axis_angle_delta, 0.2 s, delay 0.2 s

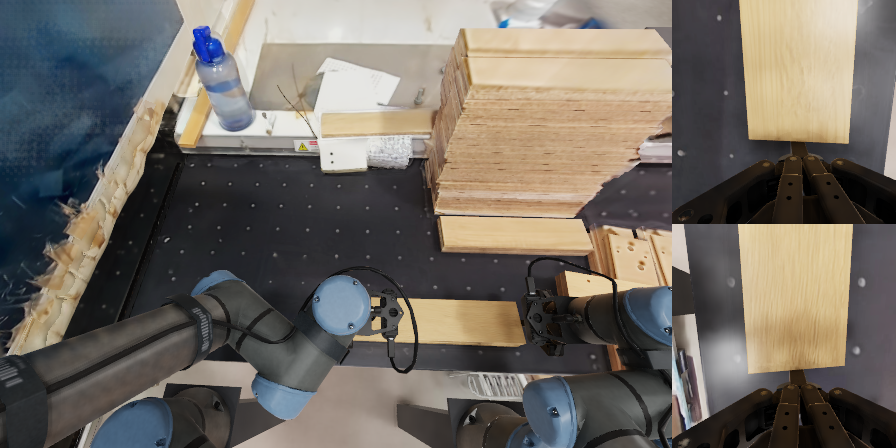R 232 -398 44, 16 4 -99, 99 1 16, 0. L 228 -5 43, 15 -4 -99, -99 -2 -15, 0. Camera 78 4 742, 48 4 -87, 5 -100 -1

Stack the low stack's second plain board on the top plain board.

right position: 0.1 0.3 -0.4; rotation: 0.95 -0.01 0.32 0.5; gripper: 0.0
left position: 0.1 -0.3 -0.2; rotation: -0.90 -0.40 -0.18 0.7
